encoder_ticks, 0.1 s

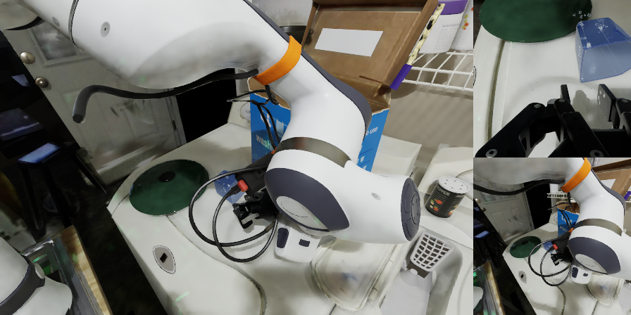R joints -30 28 -12 -109 42 91 30, 453 -175 53, 0 83 -56, 100 -2 -2, 36. Camera 200 -465 454, 53 63 -57, 73 -68 -7
1707,2365,1906,802,2529,3086,2388,36

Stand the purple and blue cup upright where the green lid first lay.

1698,2370,1910,820,2547,3056,2388,36
